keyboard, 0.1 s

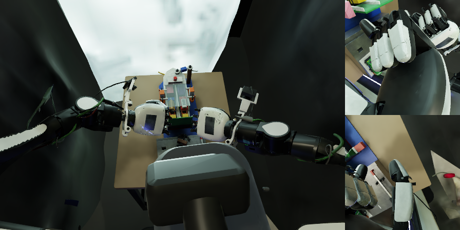R 148 651 336, 1 100 -1, 94 -2 -34, 44, tips 42 108 67, 46 39 74, 22 75 5, 35 74 -9, 46 75 -28. L -58 650 367, 4 100 9, 99 -2 -16, 47, tips 38 -110 74, 39 -37 76, 22 -73 14, 35 -74 -2, 50 -73 -16. Camera 765, 1 86 51, 100 -1 0

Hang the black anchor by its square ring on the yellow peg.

R> d10 r2 w3 z5 L> d9 s4 i1 e2 z6
